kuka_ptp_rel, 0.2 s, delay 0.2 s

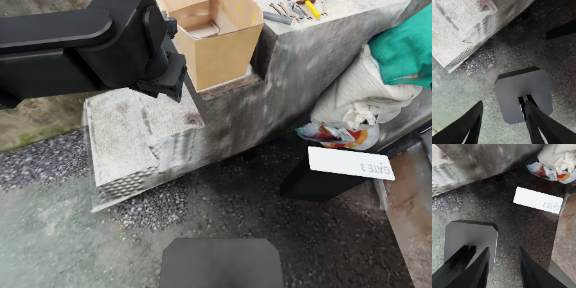R joints -41 75 32 -127 -76 -38 88, 462 -356 216, 34 5 -94, 12 -99 -1, 35. L joints 74 -35 -85 120 69 70 -87, 515 131 136, 20 -4 -98, -23 -97 -1, 50. Torso joints 13. Base. Camera 218 25 437, 50 0 -86, 0 -100 0

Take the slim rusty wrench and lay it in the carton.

R: GRIP(35.1)
SET_base({forward 9.7, left -2.9, turn_left 0.34})
